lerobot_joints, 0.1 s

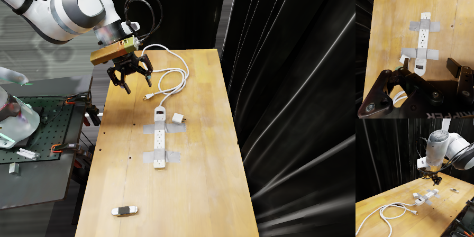R joints 2 1 14 -148 -61 147 -25, 466 66 223, 33 -40 -85, -94 -13 -31, 75. Camera 583 -395 727, 2 55 -84, 100 -4 0
{"j1.pos": 1.6, "j2.pos": 0.9, "j3.pos": 13.9, "j4.pos": -148.3, "j5.pos": -60.9, "j6.pos": 147.5, "j7.pos": -25.1, "grip.pos": 89}

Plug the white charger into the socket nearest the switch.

{"j1.pos": 1.2, "j2.pos": 15.1, "j3.pos": 12.3, "j4.pos": -138.9, "j5.pos": -83.4, "j6.pos": 150.0, "j7.pos": -26.8, "grip.pos": 89}
